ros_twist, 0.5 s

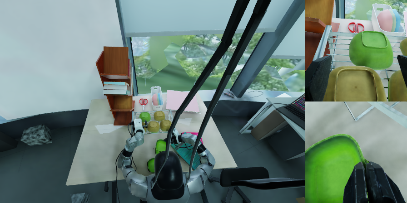R 299 -39 135, 21 85 -48, 83 -42 -38, 4. L 410 134 233, 96 -2 -29, 0 -100 9, 69. Camera -115 66 1021, 67 -3 -74, -6 -100 -1

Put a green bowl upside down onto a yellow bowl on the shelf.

right_twist: {linear: {x: 0.015, y: -0.015, z: 0.110}, angular: {x: 0.59, y: -0.05, z: -0.07}}
right_gripper: {position: 0.000}
left_twist: {linear: {x: -0.026, y: -0.054, z: 0.062}, angular: {x: -0.52, y: -0.46, z: -0.16}}
left_gripper: {position: 0.069}
